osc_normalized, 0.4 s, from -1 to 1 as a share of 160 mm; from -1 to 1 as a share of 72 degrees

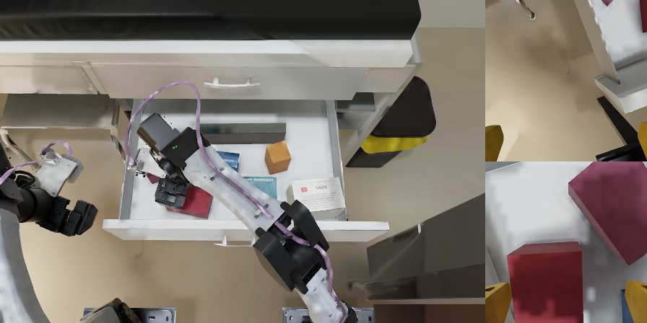R 317 125 105, 7 25 -97, 97 -24 1, 81. L 233 323 204, 26 -9 -96, -37 -93 -1, 94. Camera 48 -24 920, 36 -1 -93, 0 -100 1

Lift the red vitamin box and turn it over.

[0.001, -0.004, -0.001, 0.000, 0.000, 0.000, -0.72, 0.003, -0.003, 0.001, 0.000, 0.000, 0.000, -1.00]
